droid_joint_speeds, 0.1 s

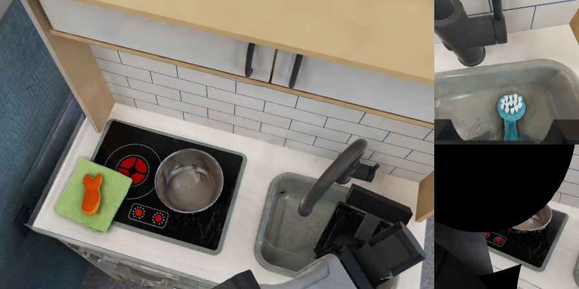R joints -46 132 84 -8 -26 -29, 393 -322 24, 67 -5 -74, -13 -99 -5, 40. Camera 159 -163 823, 40 12 -91, 29 -96 0

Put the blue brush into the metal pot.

[0.00, 0.06, -0.01, 0.08, 0.01, 0.00, 0.45]
